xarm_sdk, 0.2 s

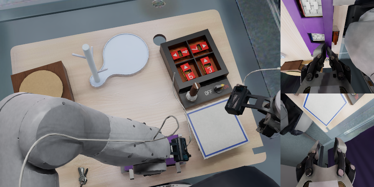R 244 -320 239, 1 0 -100, 77 -64 1, 44. L 226 3 77, 0 0 -100, -100 7 0, 0. Camera 128 39 1029, 32 -7 -95, -21 -98 0
right.set_servo_cartesian([244.5, -319.9, 238.7, 179.5, -0.1, 50.1])
right.set_gripper_position(293)
left.set_servo_cartesian([225.8, 2.7, 77.2, -179.9, 0.1, -94.3])
left.set_gripper_position(0)

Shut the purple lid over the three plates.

right.set_servo_cartesian([244.7, -319.9, 238.9, 179.5, -0.2, 50.2])
right.set_gripper_position(298)
left.set_servo_cartesian([223.0, 2.8, 70.2, -180.0, 0.0, -94.2])
